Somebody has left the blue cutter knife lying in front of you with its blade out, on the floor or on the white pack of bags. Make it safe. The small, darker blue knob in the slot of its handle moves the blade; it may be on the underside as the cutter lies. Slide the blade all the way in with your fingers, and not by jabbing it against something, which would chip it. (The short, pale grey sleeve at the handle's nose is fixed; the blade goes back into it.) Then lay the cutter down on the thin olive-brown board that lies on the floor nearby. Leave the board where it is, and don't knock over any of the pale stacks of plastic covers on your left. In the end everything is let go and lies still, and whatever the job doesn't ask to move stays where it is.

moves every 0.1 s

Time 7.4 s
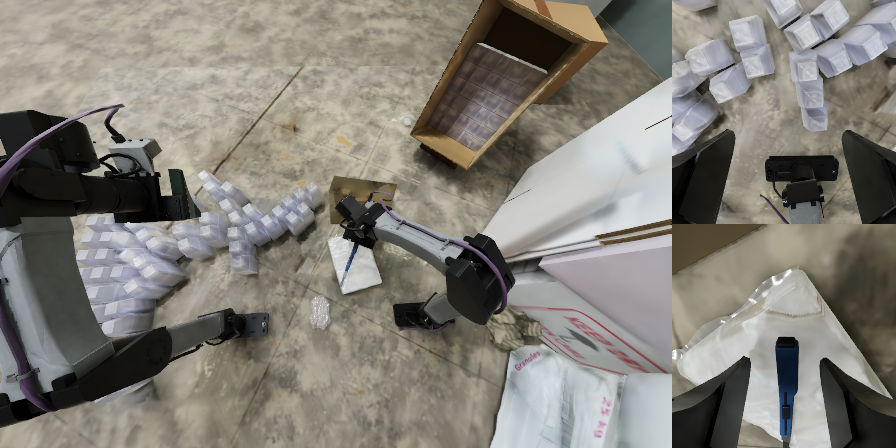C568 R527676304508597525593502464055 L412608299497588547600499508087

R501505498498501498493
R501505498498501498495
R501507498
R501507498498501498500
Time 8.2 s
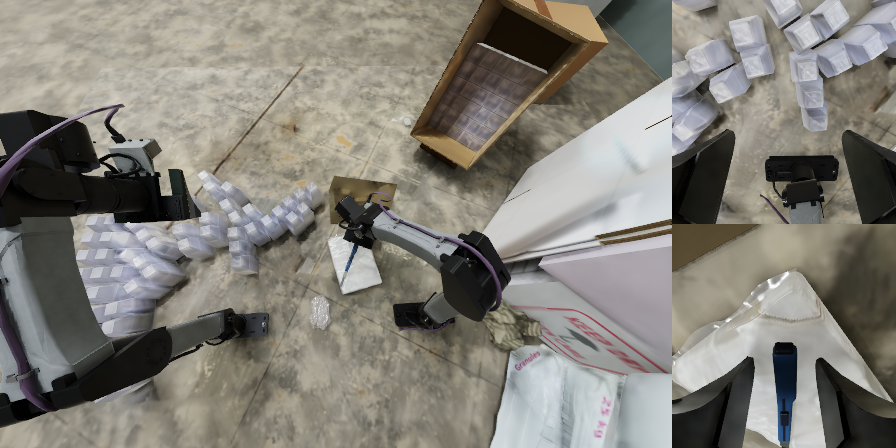C568 R527678304509597523593500464049 L412608299497588547600499508087

R500500500500500500500
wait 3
R500499500500500500491
R500498500500500500491
R501499500500500499460
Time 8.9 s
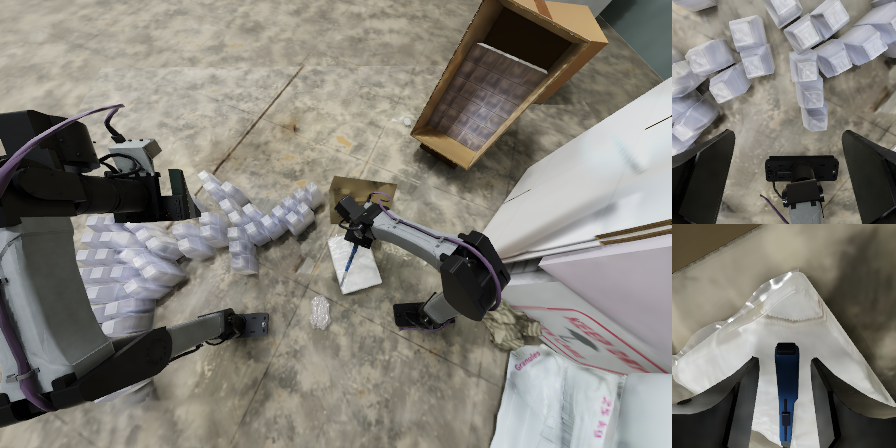C568 R526678304509597523593500464034 L412608299497588547600499508087

R501499500500500499460
R502499499500500499474
R502500499499500499484
R502500499499500499484
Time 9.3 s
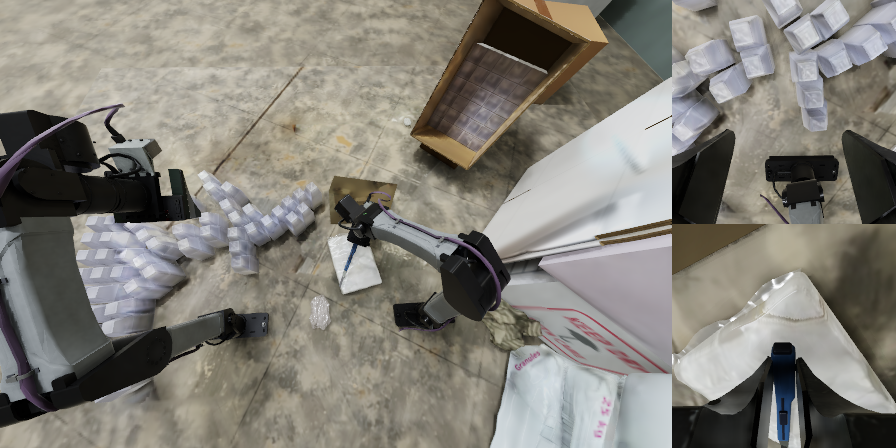C568 R526678304508597524593501465018 L412608299497588547600499508087

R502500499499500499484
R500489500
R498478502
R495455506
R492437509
